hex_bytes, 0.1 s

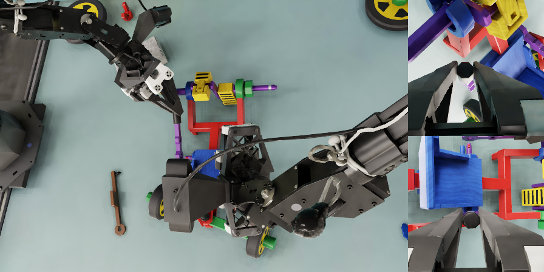R -134 597 190, -48 74 47, 10 -49 87, 13. L -237 635 322, 46 78 -43, 68 -62 -39, 13. Camera 707, -25 89 37, 96 27 0

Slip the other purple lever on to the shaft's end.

800800800800800800FFF7FD81280F800800800FFF
